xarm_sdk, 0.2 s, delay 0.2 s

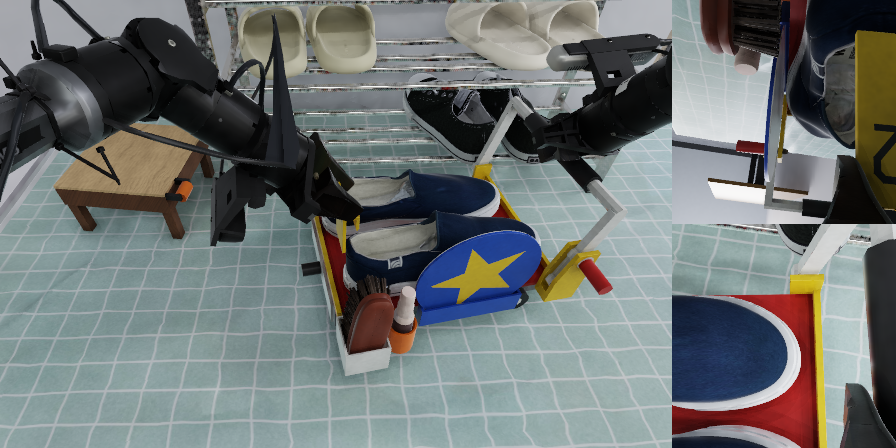R 450 -240 205, 56 10 -82, 19 -98 1, 25. L 350 37 221, 9 -71 -70, 98 18 -5, 39. Camera 6 48 538, 69 0 -72, -1 -100 -1
right.set_servo_cartesian([450.4, -239.9, 205.3, 179.5, -34.7, 11.0])
right.set_gripper_position(217)
left.set_servo_cartesian([350.3, 36.9, 220.7, -175.7, 45.4, 103.3])
left.set_gripper_position(336)

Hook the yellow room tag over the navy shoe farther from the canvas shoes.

right.set_servo_cartesian([450.8, -241.9, 204.4, 179.3, -34.6, 11.0])
right.set_gripper_position(220)
left.set_servo_cartesian([351.4, 32.3, 206.6, -175.8, 44.9, 102.7])
left.set_gripper_position(0)
